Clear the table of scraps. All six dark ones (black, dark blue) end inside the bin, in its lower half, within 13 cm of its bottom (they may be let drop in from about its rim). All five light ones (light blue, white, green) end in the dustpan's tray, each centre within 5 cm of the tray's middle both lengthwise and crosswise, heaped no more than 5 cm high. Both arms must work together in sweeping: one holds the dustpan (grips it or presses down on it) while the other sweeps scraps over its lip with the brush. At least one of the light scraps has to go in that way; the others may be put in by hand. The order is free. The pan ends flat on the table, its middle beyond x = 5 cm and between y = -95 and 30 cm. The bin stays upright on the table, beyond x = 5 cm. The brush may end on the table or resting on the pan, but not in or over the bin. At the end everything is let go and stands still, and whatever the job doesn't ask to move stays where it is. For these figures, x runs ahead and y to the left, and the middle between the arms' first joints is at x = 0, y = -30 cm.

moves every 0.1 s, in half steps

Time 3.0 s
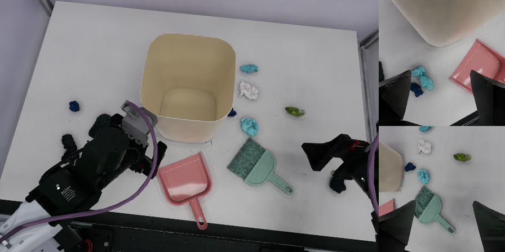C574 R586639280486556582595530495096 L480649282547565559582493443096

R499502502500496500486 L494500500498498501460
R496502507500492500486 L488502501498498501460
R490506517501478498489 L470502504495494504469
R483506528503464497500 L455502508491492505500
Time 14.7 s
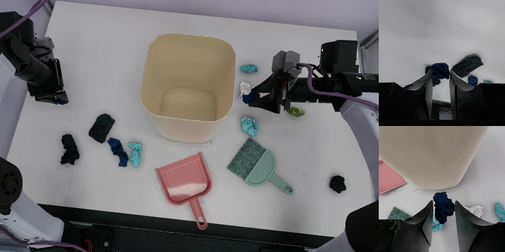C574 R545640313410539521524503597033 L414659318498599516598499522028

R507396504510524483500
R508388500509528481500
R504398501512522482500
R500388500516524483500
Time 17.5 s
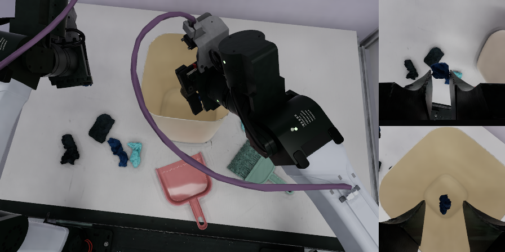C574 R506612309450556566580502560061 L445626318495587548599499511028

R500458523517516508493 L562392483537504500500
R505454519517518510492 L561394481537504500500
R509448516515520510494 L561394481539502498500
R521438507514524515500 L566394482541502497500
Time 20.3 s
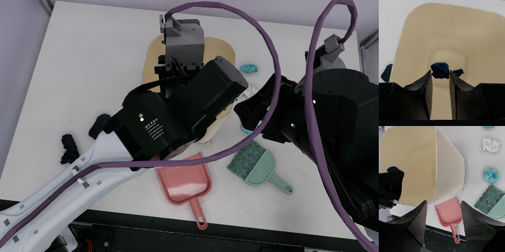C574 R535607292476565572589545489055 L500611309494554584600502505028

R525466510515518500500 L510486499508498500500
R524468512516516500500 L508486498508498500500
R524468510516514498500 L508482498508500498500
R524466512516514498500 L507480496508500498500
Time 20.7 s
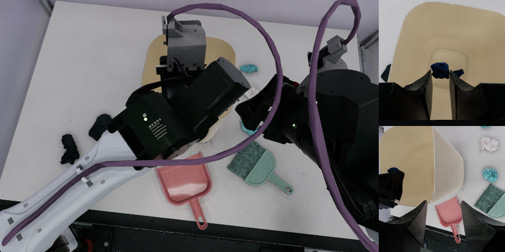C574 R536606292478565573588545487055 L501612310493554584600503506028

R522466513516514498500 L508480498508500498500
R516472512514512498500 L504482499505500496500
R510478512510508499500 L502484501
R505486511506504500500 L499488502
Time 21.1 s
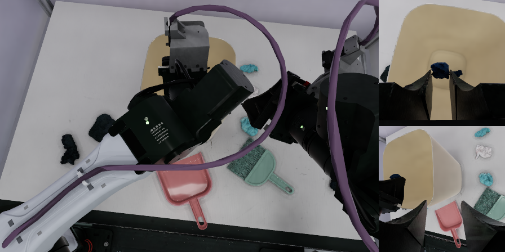C574 R538603292482561577588545485055 L502611309494552585600502506028

R500494508 L498492501
R497496505 L498496501
R495496504 L498498501
R496498501 L496498501
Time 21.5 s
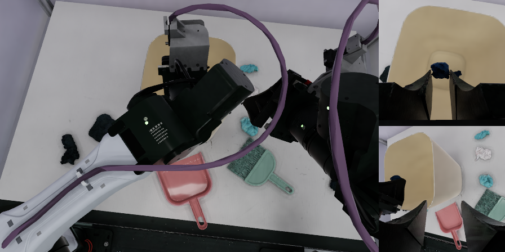C574 R538603293483560578588545485055 L502610309494552585600502506028

L498498499
hold
R496504501
R498504501
R498504501
R498504501
R496504501
R498504499
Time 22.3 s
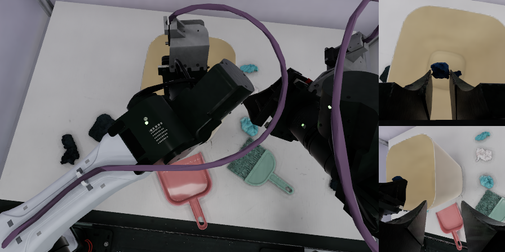C574 R538602293482560578588545485055 L502610309494552585600502506028

R498504499
R499502496
R499502498
hold
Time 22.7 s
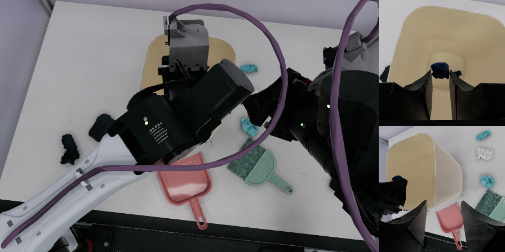C574 R538602293482560578588546486055 L502610309494552585600502506028

hold
hold
hold
hold
hold
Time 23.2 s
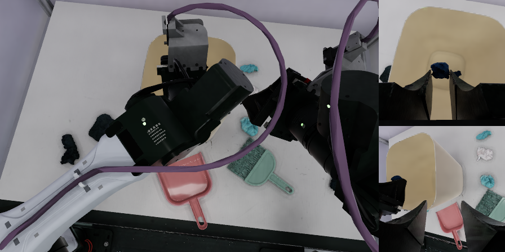C574 R538602293482560578588546486055 L502609309494551586600501506028

R505508495498504501500 L500504500501500502530
R510514493495506504500 L500502500501500502530
R522530483488516508500 L500498494500500500524
R533546476480526512500 L499490488
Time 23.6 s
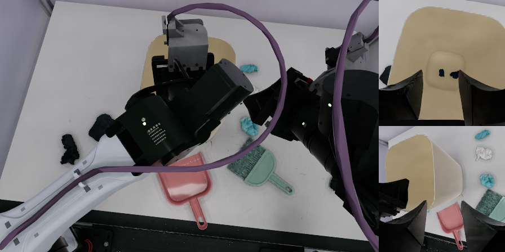C574 R539604294483561577587547482055 L502609309494551586600501506057

R542564465474534518500 L496476470501498498500
R548566457470540521500 L494460450503498497500
R550564457472542520500 L492446427504500493500
R546558456474540520500 L485436415506498492500
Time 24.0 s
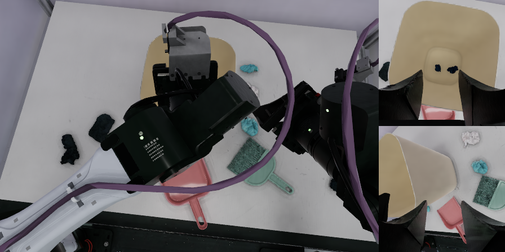C574 R546613289490570571578550461055 L503606302498552586600498504057

R535550463478534517500 L479444423504496493500
R535552463478536517500 L479462423500494494500
R537556461476536517500 L484486419495494497500
R534552464479532514500 L485502431494494502500
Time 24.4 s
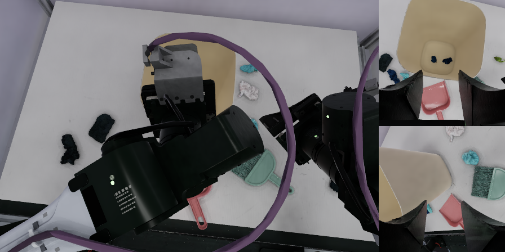C574 R551620286496576564566551445055 L503599290503552586600490502057

R532554460477532515500 L491522430488494503500
R528554459478534517500 L491534432487494504500
R526552460480530516500 L491536438487492504500
R526556458477532515500 L497550437485494504500
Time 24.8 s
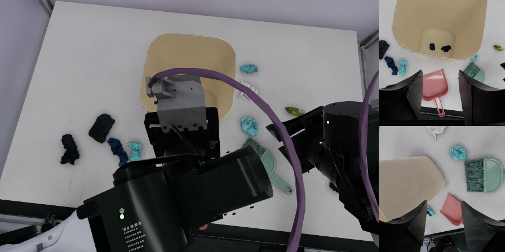C574 R555626282499582558553549431055 L505602280504556583599489503057

R528554459477532515500 L497566438481492507500
R526552460477530515500 L497574445480492510500
R526556458477532515500 L500582442478492510500
R525558456475534515500 L501588444477492513500
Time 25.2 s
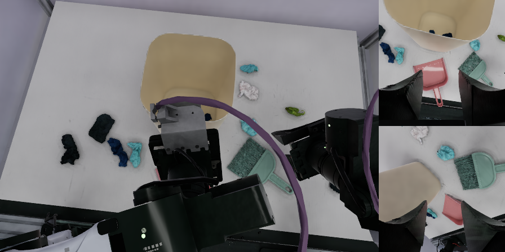C574 R559633279502587550539545420055 L506609272502562578599488507057

R521556457477532515500 L502590448479492514500
R523556456475532515500 L503594445477492515500
R523558454475534515500 L503598445477490515500
R521554455477530513500 L504596447478490517500
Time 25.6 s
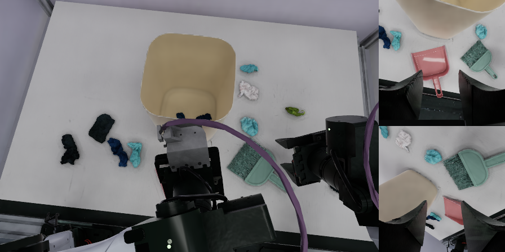C574 R563640275503591541523540411055 L507619264500569572599489511057

R521554455475532513500 L503602445478488517500
R519554455475532515500 L505604443478488517500
R517552458475532515500 L500600446480488518500
R518556453473532514500 L503600443480488516500
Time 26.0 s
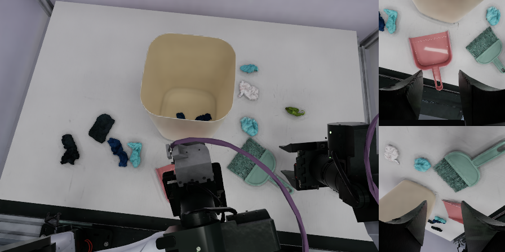C574 R566646272502594533507533406055 L509630257496575566598491516057

R516554454473534514500 L504600441479486514500
R514552454475532513500 L503594443481486514500
R514556453473532514500 L507596442480486512500
R514556453471534514500 L508598440482484509500
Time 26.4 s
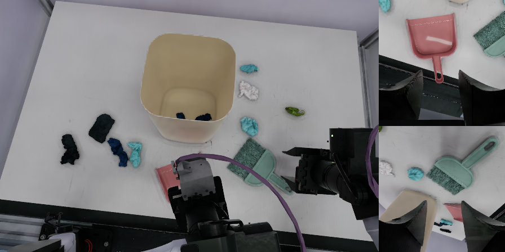C574 R569652269501597525491525404055 L510640249492581559597493522057

R512554455471532514500 L505592445484486511500
R510556454471532514500 L505594445484486511500
R507558452469530515500 L503590449486486510500
R506556453471528514500 L500586456486486510500
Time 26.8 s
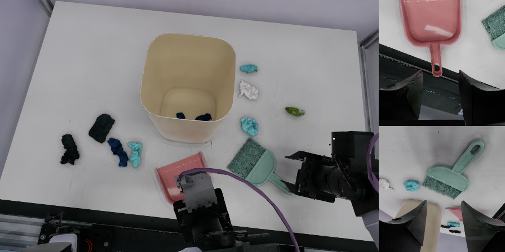C574 R572658266498598517476516404055 L513650241490585552596494528057

R503546460476522511500 L497570466489490511500
R500544463478520510500 L494562472491492511500
R499542465480518510500 L490558478493494512500
R499544467479518508500 L486558481496494514500
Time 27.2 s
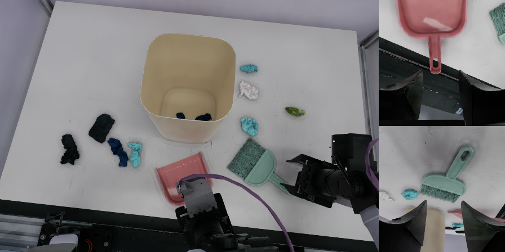C574 R573662264495599511467509406055 L514655238490587549594493532057

R499542467481516507500 L485556483496496516500
R500536469483514507500 L486552485496498516500
R498534471485512506500 L482548488496498516500
R496534472487508504500 L481546491497498518500
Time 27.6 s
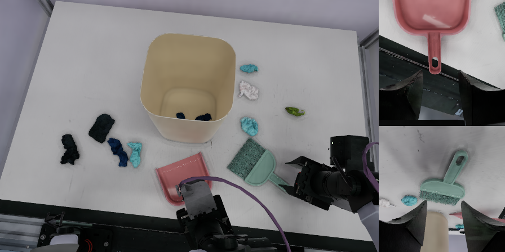C574 R573665263493599509461506408055 L515659237490588547594492534057

R494536472487506504500 L479544493499500517500
R496534472487506504500 L479542493499500517500
R497528474487506504500 L478540494499500517500
R497522474488504503500 L478534494499500517500
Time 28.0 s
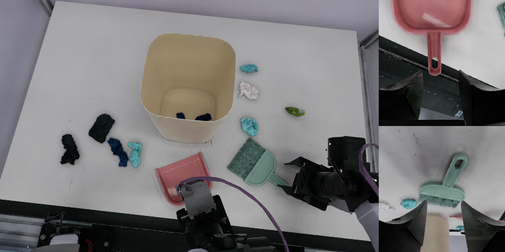C574 R573667262493599508460505408055 L515660237491588547594492534057

R495520474488504503500 L478530494499500517500
R496518472488504503500 L476530494499500519500
R496518472488502501500 L476528496499500519500
R496518470488502501500 L476528496499502519500
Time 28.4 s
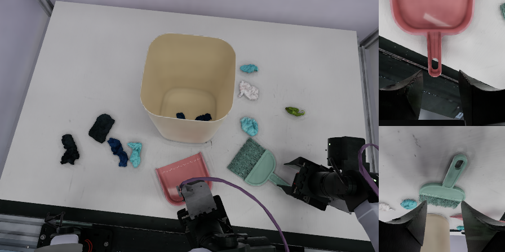C574 R573668262492599508459504409055 L515663237488588547594494534057

R495516474488502501500 L478518496500502515500
R497510482492502500500 L481506497501502510500
R499504490 L487496499
R500502492 L494494500
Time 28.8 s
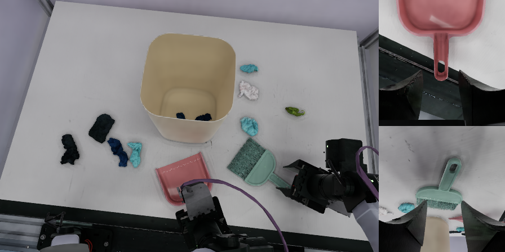C574 R573669260492600505458502409055 L513665236484587546594499534057

R500502492 L497496503
R500502494 L501496502
L503496503
L503496503
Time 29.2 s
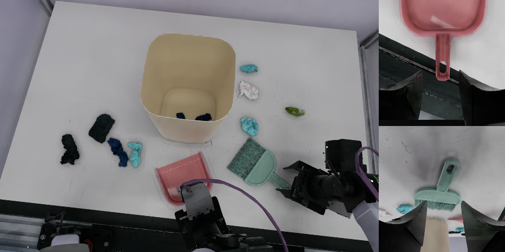C574 R573669259492600504458500409055 L512665236483587546594500534057

L503496503
L502496501
L502496501
L502496501
L502496501
L502496501
R497524503 L503520510
R493550504499498502500 L503544518
R491562507 L503558520
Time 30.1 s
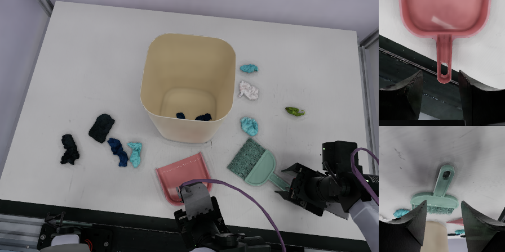C574 R573674257492600500458497409055 L511667236482587546594501533057

R494558516 L508562521
R495534526510498499500 L512550522
R495520528514498498500 L512544522
R495514526512498499500 L511540518
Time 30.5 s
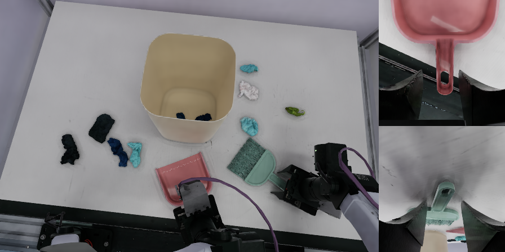C574 R573681258491600500458496409055 L511672237484587546594500533057

R495514520510498499500 L511538516
R494516516506500500460 L508532514502500499460
R496520514506498500460 L506526515500500500460
R494520510504498501460 L504520513500500500460
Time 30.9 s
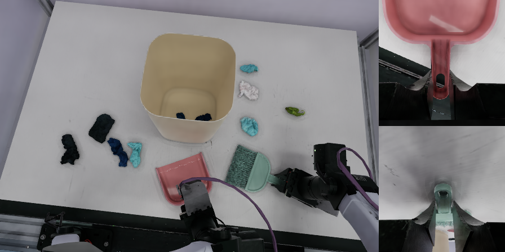C574 R572681259491600503458499409024 L512675237485587546595499532026

R496518501500498500477 L502518514500500500474
R496518501499498498477 L501518512500498500474
R496518501500498500477 L501518512500498500474
R496518501 L503518510
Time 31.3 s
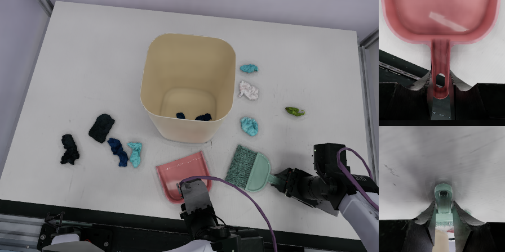C574 R572681259491600503458499409024 L512675238485587547595499532026

R496518501 L502516506
R496504501 L502502501
R496490501 L499490498
R496464501 L499466498
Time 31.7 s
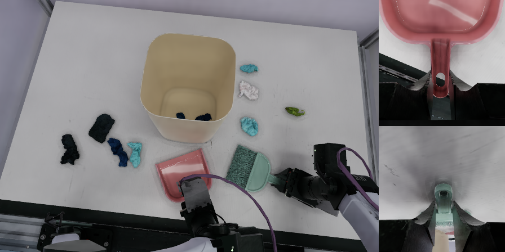C574 R572681259491600503458498409024 L512676239485587547595499532026

R497436505 L499446498
R497408505 L499426496
R497390513506498498490 L498410494
R496416509506498498490 L494422493
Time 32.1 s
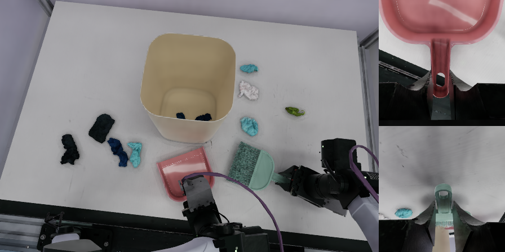C574 R572671260491600503458499409024 L514671240485587547594498533026

R496448499 L488438493
R496478493 L485454492
R496484499 L488458493
R496482507 L492458494
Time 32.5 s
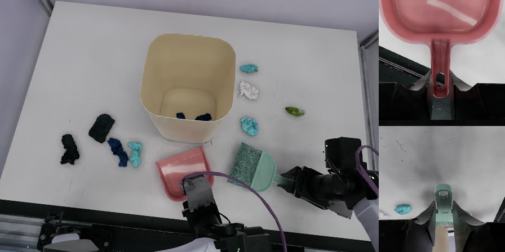C574 R572669259490600500458496409024 L512669240483587547594501533026

R497482511508498498490 L494458493
R497482513508498498490 L496462493
R500484515508500498490 L498468494
R501490510 L499480496
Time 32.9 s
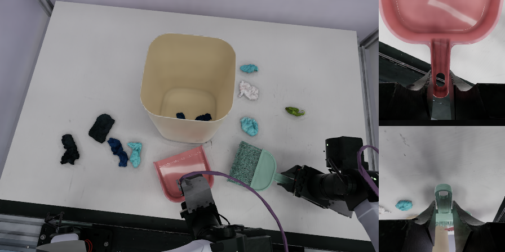C574 R572666260491600503458499409024 L512664239485587547594499533026

R501498504 L499496496
L501506496
L501508498
L503508497
L502508499
L502508499
L502508499
L502508499
L502508499
L502506501
R502496508500494500490 L502506501
R502492514501490498490 L502506501
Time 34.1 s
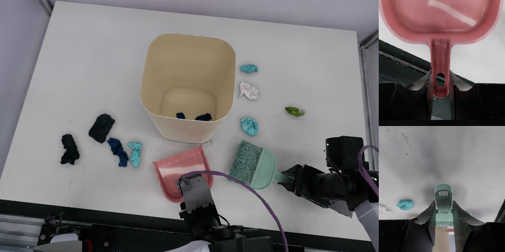C574 R572666260491600504458500409024 L512663239484587546594499533026

R506480536504478493490 L502506499
R507470554505468488490 L502506499
R509466568505456482490 L502504499
R510468574507448479490 L504502499500502500490
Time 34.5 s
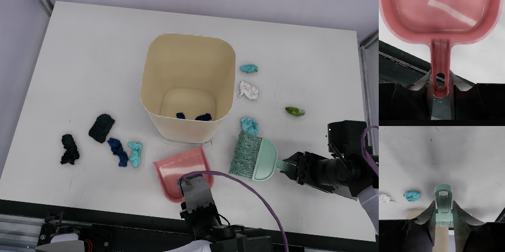C574 R572661270496600508469507405024 L512664239484587546594499533026

R512472573506444476490 L508500498500506500490
R515476575505442474490 L511498495498510501490
R515480577505442472490 L519496493496516499490
R515482577504442470490 L526492491496520499490
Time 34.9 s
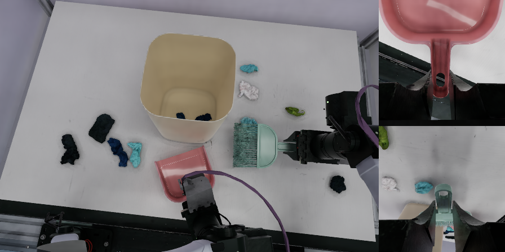C574 R573655283504599514494514401024 L513665239485587546595501530026

R516484579504442470490 L537488492493526498490
R516486581504442468490 L543488492493530498490
R517488583504442468490 L545488492493534498490
R518490586503442466490 L546490493493534498490
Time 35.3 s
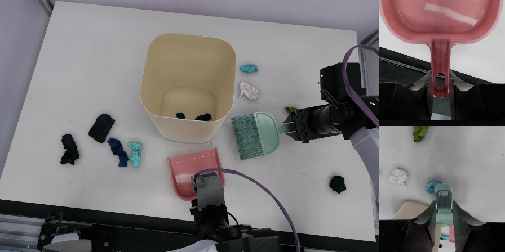C574 R574652296513597520521517404024 L517664238490589545598501518026

R516490587503442466490 L546488493493536498490
R516490587503442466490 L548488495495536497490
R513492586505442465490 L549488497495536497490
R513492586505442465490 L549488499495536495490
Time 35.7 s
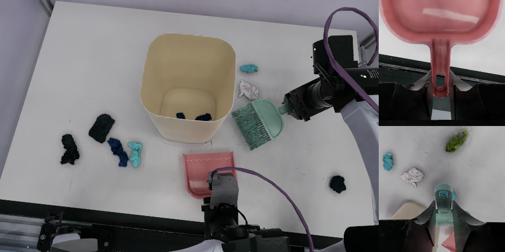C574 R574649310519594528546517413024 L523663238497590543600502503026

R511492586507442465490 L548488499495536495490
R510490589507444465490 L546488500493536496490
R508490587509444464490 L542490503493534496490
R506488590511444466490 L541492507491534496490
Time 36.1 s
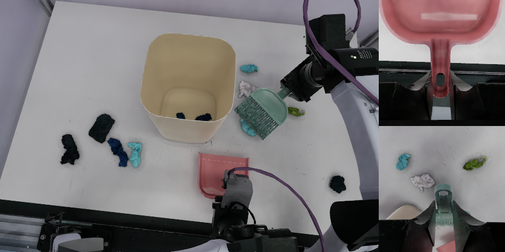C574 R573647322523590537568513428024 L527663236503592540599503487026

R506488588513444465490 L536496511491530496490
R504488590515444465490 L533498516489528497490
R502490591517446464490 L531502516490526494490
R500492591517448464490 L531504514490524494490
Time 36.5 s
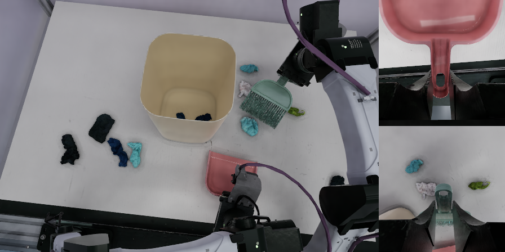C574 R572645332523585547585506448024 L530665238505594534597504474026

R502500576517458470490 L528508513490522494490
R505508561514468477490 L527514513492520494490
R507518542512480482490 L526518511492516494490
R507532527509488487490 L524522512493512491490
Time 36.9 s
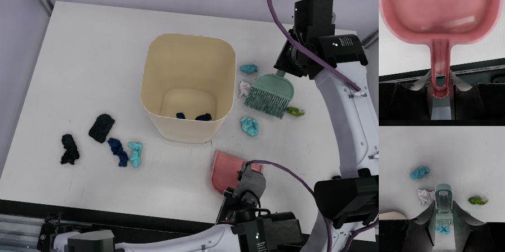C574 R571646338522581554592501461024 L532668238508595530594503466026

R507538517506492490490 L519522509496508493490
R504526515509494493490 L513520509496506495490
R503502520513496494490 L510516507
R502490522517496495490 L508512508
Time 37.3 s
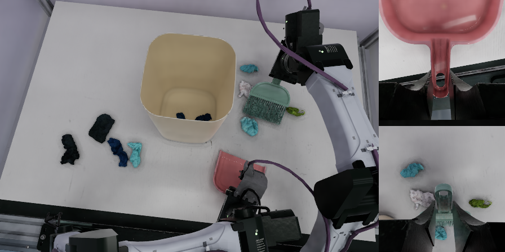C574 R572656337523583551593498462024 L533670239510595529593501463026

R504480522517498495490 L506512507
R503480518517498495490 L504512507
R505476517517498495490 L502512508
R504476515515498496490 L502514506
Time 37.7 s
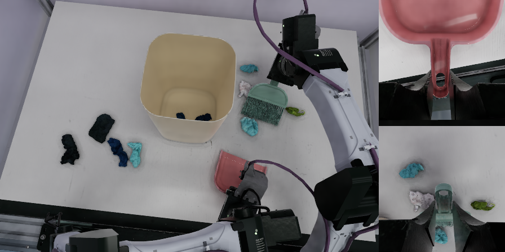C574 R571658337523583551593498462024 L534670239511595529593500463026

R504474515515498496490 L500512506
R505474517513498496490 L500512506
R506474515513498496490 L500510506
R506472515513498494490 L500510506
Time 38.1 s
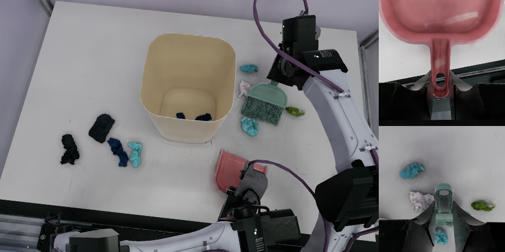C574 R571658337522582552593498462024 L534671239511595529593500463026

R506472515513498494490 L500508506
R506472515513498494490 L499506504
R506474513511498495490 L498504501
R505478511510498497490 L498504499
